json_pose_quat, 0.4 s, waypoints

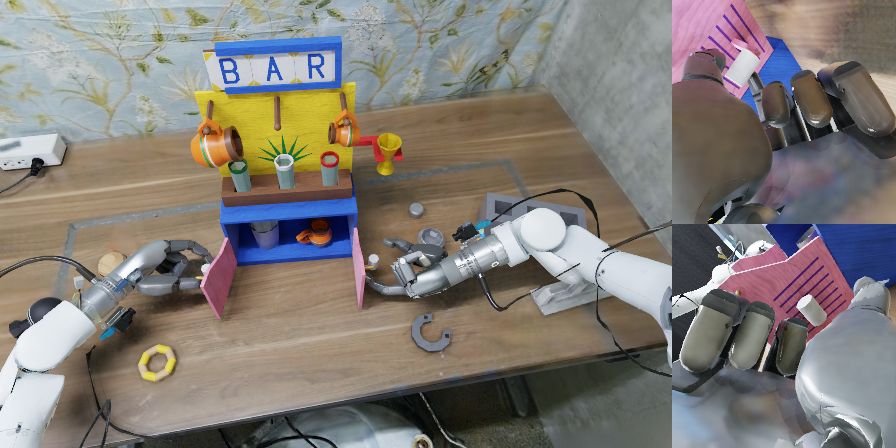R 514 -141 75, 70 71 0, 70 -69 17, 66, tips -62 -122 237, -62 -204 238, -22 -139 139, -2 -145 133, 13 -153 127. L 548 180 73, -18 -85 -49, 98 -11 -17, 27, tips -52 152 217, -52 189 218, -21 150 135, -3 156 125, 14 163 110. Camera 108 26 793, 57 -12 -82, -20 -98 0
{"right": {"position": [0.514, -0.141, 0.075], "rotation": [0.216, -0.625, -0.330, -0.674], "gripper": 0.066, "thumb": [-0.062, -0.122, 0.237], "index": [-0.062, -0.204, 0.238], "middle": [-0.022, -0.139, 0.139], "ring": [-0.002, -0.145, 0.133], "little": [0.013, -0.153, 0.127]}, "left": {"position": [0.548, 0.180, 0.073], "rotation": [0.276, 0.613, 0.609, -0.421], "gripper": 0.027, "thumb": [-0.052, 0.152, 0.217], "index": [-0.052, 0.189, 0.218], "middle": [-0.021, 0.150, 0.135], "ring": [-0.003, 0.156, 0.125], "little": [0.014, 0.163, 0.110]}}

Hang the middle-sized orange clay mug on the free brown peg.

{"right": {"position": [0.523, -0.208, 0.184], "rotation": [0.181, -0.597, -0.126, -0.771], "gripper": 0.070, "index": [-0.062, -0.205, 0.238], "ring": [-0.002, -0.145, 0.134]}, "left": {"position": [0.523, 0.228, 0.159], "rotation": [0.316, 0.572, 0.592, -0.471], "gripper": 0.029, "ring": [-0.003, 0.156, 0.126]}}
